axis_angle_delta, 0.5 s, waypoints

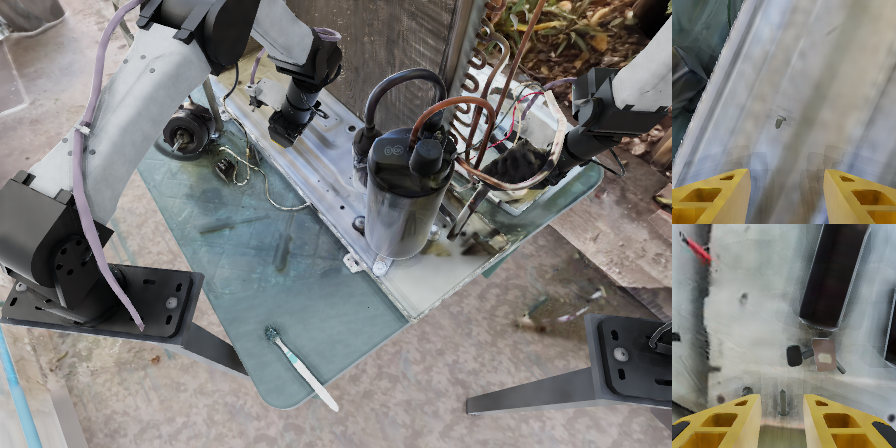R 394 -267 35, 19 26 -95, 79 -62 -1, 21. L 455 230 42, 12 39 -91, 94 -35 -3, 36. Camera -89 7 722, 44 12 -89, 13 -99 -7

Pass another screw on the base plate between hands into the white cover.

right position: 0.0 0.0 0.0; rotation: -0.34 -0.62 -0.71 0.1; gripper: 2.2
left position: 1.6 1.6 0.4; rotation: -0.01 0.06 -1.00 13.4; gripper: 3.6
